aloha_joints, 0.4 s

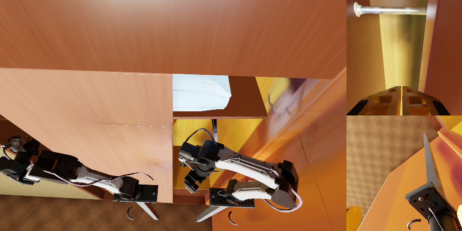R joints 66 69 57 -79 -8 16, 47 -61 147, -15 4 -99, 76 -64 -14, 94. L joints 86 138 89 54 84 -8, 204 728 176, 100 2 0, 2 -100 3, 0. Camera -171 42 985, 54 2 -84, 5 -100 0
[1.493, 2.405, 1.561, 0.949, 1.472, -0.140, 0.00, 1.148, 1.208, 0.997, -1.385, -0.148, 0.275, 1.00]

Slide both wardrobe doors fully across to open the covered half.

[1.474, 2.440, 1.700, 0.921, 1.519, -0.194, 0.00, 1.148, 1.208, 0.997, -1.385, -0.148, 0.275, 1.00]
